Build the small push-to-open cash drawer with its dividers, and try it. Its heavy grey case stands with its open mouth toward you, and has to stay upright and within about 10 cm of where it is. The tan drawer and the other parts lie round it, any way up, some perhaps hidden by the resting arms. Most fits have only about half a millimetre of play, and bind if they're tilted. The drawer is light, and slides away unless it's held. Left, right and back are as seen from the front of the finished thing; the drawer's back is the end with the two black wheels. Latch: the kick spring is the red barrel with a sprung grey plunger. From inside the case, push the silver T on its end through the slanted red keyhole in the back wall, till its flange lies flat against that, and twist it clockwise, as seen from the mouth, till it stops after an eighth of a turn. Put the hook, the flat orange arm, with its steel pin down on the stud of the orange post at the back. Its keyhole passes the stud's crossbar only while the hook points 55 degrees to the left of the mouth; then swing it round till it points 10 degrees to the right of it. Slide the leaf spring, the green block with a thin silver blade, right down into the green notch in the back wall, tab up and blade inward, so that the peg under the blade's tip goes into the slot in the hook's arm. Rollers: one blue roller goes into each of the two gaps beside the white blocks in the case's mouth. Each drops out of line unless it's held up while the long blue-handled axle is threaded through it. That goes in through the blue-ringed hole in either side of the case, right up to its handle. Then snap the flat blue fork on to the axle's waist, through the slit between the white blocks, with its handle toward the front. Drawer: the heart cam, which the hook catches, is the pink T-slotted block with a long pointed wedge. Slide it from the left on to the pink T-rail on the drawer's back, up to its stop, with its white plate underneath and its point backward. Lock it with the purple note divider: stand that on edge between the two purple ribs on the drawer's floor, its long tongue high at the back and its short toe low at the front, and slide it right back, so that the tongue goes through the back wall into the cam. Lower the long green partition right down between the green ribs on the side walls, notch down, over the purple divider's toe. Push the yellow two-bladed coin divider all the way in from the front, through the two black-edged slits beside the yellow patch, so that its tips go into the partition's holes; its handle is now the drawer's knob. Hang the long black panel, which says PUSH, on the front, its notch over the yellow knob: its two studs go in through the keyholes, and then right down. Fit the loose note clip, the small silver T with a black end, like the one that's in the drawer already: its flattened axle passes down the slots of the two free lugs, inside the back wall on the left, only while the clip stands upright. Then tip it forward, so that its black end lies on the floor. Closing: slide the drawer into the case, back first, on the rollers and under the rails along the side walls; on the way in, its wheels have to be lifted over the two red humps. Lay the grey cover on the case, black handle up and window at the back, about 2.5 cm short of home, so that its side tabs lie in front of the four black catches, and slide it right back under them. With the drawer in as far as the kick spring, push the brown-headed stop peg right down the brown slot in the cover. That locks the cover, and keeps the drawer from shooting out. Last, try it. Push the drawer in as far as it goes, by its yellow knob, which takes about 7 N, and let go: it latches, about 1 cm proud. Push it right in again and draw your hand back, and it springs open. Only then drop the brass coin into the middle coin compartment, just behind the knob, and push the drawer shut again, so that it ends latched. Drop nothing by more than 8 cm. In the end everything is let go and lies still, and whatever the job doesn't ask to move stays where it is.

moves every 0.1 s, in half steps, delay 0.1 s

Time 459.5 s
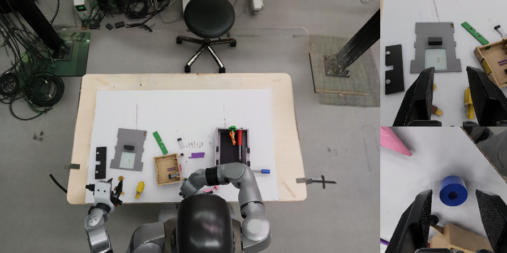C572 R503778274498600501429499429042e540706280 L439738282516557581599495484031e450709203

R504502498
R504502498
R502502498
R502502496
R502502498
R504502498
R504502498
R502502498
R502502496
R504502498
R504502498
R502502498500500498460
R502502496500500498460
R504502498500500498472
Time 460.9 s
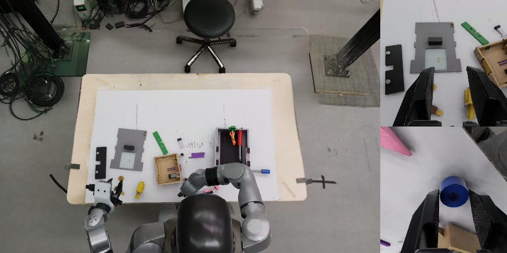C572 R503778274498600501429499429026e540707280 L439738282516557581599495484031e450709203

R502502496500498500475
R502502496500498500475
R502502496500498500475
R502502496
R502502496
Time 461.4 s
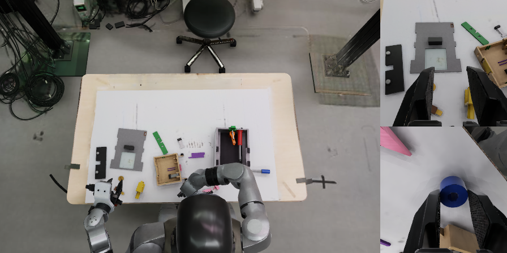C572 R503778274498600501429499429025e540706281 L439738282516557581599495484031e449709204

R502502496
R504502496
R504502496
R502502496
R504502496
R504502496
R502502496
R502502496
R504502496
R504502498
R502502496
R502484498 L505494522504514500515
R500466500 L512486543510530502515
R497442514498502510490 L520486551510536502509
R497430528497506520490 L528490545508536502500
R497440526495506522490 L528494533506526500500
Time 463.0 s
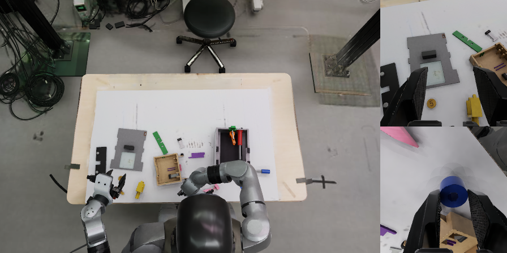C572 R504773277495600502428498430025e543703282 L441736289528553580595497468045e445710209

R491440526493504528490 L535494530506526502500
R494438536494506532490 L548494534508530504500
R496446538495504528490 L543494530506528506500
R494448540496504532490 L551496528506530506500
R494446550498506536490 L563496529508532508500
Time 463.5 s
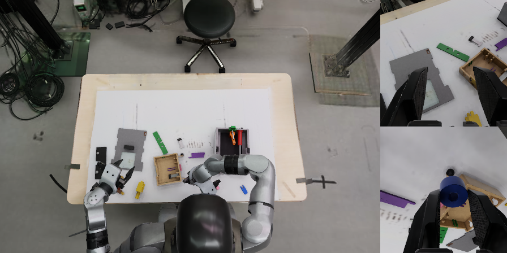C572 R504761284476597499426480436025e555696284 L450735296544550575586502449045e440711216

R498456544499504526490 L551496524506526506500
R492458540499502528490 L555498521506526508500
R496458552498506532490 L565496525508530510500
R498464548499508528490 L557496521508526508500
R500468550499508528490 L559498519508526510500
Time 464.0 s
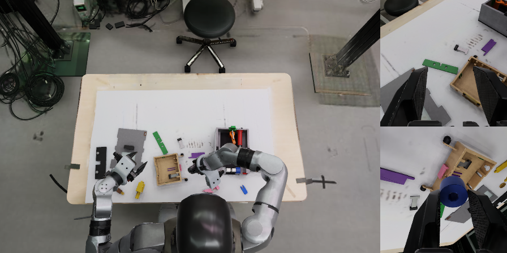C572 R505753294455589498429463440025e562692283 L462734301556549567573509432045e438711224

R498466552498508532490 L569500519509528512500
R504472552499508526490 L563498517509526512500
R506476552499510526490 L565504515507526512500
R504478552497510530490 L571508515507526514500
R506480552499510526490 L565506515507524514500
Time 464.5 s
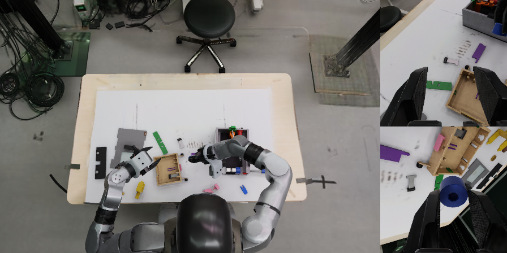C572 R505748303437578498436447445025e565691282 L476734305564550558557518420045e437712232

R507486554499510526490 L569512511507522514500
R502488548499508528490 L569512511507522514500
R504492550499508526490 L571510513509522514500
R504492540501508518490 L548510506504514510500
R503496522502504508490 L540510506504510508500
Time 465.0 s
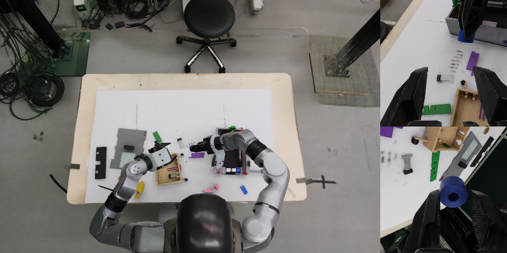C572 R505746312423564501444433450025e564693282 L490736308568554549541527413045e438714243

R504496510 L536506508504510508500
R502496506 L539502510506510508500
R502496506 L530504509504508506500
R502496508 L524502507504506506500
R502494506 L518498509506504504500
